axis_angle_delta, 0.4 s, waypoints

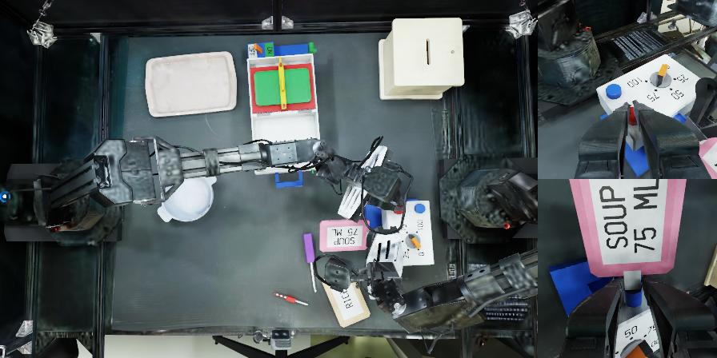R -77 -194 106, 48 2 -88, 88 1 48, 15. L -14 -235 151, -47 -81 -35, -87 50 1, 0. Camera -9 5 871, 7 2 -100, -1 -100 -2

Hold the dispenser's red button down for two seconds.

right position: 0.0 -1.1 0.1; rotation: -0.87 0.14 -0.47 0.6; gripper: 0.0
left position: -0.4 0.0 0.0; rotation: 0.09 -0.19 -0.98 0.3
